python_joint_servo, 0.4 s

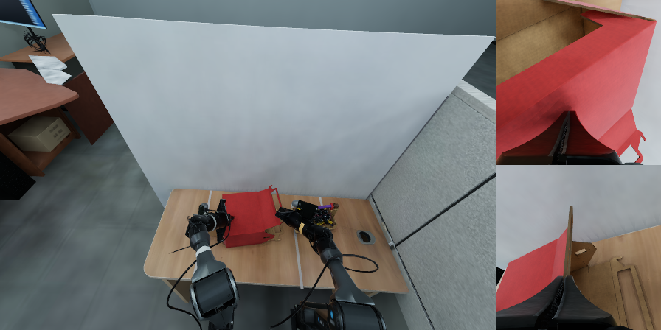R joints -2 73 -35 -92 -30 114, 338 -50 188, 74 49 -46, 19 -80 -56, 2. L joints 26 78 -42 -55 52 -21, 309 164 140, 58 -41 -70, 78 3 63, 0. Camera -120 79 924, 69 3 -72, 8 -100 3
right.servo_j([-0.041, 1.270, -0.617, -1.606, -0.522, 1.981])
right.gripper.move(0.002)
left.servo_j([0.455, 1.362, -0.736, -0.958, 0.900, -0.365])
left.gripper.move(0.000)

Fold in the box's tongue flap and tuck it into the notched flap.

right.servo_j([-0.041, 1.267, -0.609, -1.598, -0.516, 1.981])
right.gripper.move(0.000)
left.servo_j([0.486, 1.354, -0.753, -0.932, 0.945, -0.381])
